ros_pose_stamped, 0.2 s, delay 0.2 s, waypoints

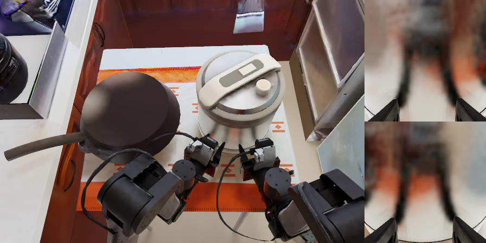R 339 -117 85, 94 25 -22, 25 -97 0, 51. L 355 -15 87, 83 -53 -14, -54 -84 -1, 50. Camera -1 19 852, 49 7 -87, 2 -100 -7
right_pose: {position: {x: 0.3390, y: -0.1166, z: 0.0849}, orientation: {x: -0.776, y: -0.099, z: -0.618, w: 0.081}}
right_gripper: {position: 0.0508}
left_pose: {position: {x: 0.3546, y: -0.0154, z: 0.0866}, orientation: {x: 0.723, y: -0.215, z: 0.631, w: 0.181}}
left_gripper: {position: 0.0497}

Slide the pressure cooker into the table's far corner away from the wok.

right_pose: {position: {x: 0.3371, y: -0.1168, z: 0.0842}, orientation: {x: -0.776, y: -0.100, z: -0.617, w: 0.080}}
right_gripper: {position: 0.0506}
left_pose: {position: {x: 0.3538, y: -0.0153, z: 0.0867}, orientation: {x: 0.723, y: -0.215, z: 0.631, w: 0.181}}
left_gripper: {position: 0.0502}
